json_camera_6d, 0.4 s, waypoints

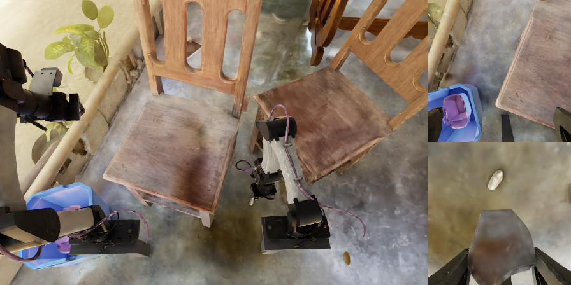R 220 245 1185, 0 48 88, 97 -21 11, 48. L -406 -85 674, -2 -1 100, 100 -4 2, 90. Camera 1367, 0 -47 -88
{"right": {"position": [0.220, 0.245, 1.185], "rotation": [-0.233, -0.852, 0.469, 0.973, -0.206, 0.108], "gripper": 0.048}, "left": {"position": [-0.406, -0.085, 0.674], "rotation": [-0.044, -0.999, -0.006, 0.999, -0.044, 0.015], "gripper": 0.090}}

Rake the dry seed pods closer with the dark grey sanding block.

{"right": {"position": [0.240, 0.202, 1.083], "rotation": [-0.141, -0.886, 0.441, 0.990, -0.126, 0.062], "gripper": 0.005}, "left": {"position": [-0.406, -0.085, 0.674], "rotation": [-0.044, -0.999, -0.007, 0.999, -0.044, 0.015], "gripper": 0.090}}
